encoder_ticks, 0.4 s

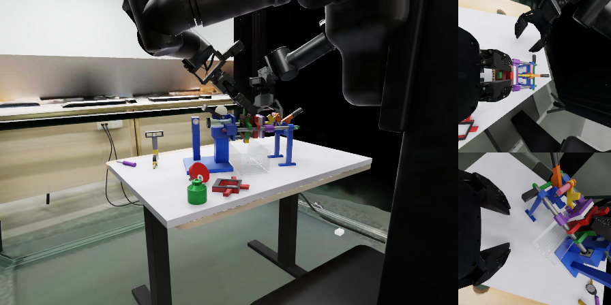R joints 88 -157 -57 -58 -41 -8 69, 474 -103 67, -34 29 -90, 85 49 -16, 76. L joints -67 55 -74 -109 32 19 -67, 368 58 182, -27 -66 -70, -92 38 0, 26. Camera -407 690 313, 79 -55 -26, -57 -82 0
3054,256,1404,1386,1581,1961,2831,76,1290,2672,1202,809,2408,2268,1283,26

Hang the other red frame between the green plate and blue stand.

3054,256,1404,1386,1581,1961,2831,76,1276,2689,1215,814,2419,2261,1255,27
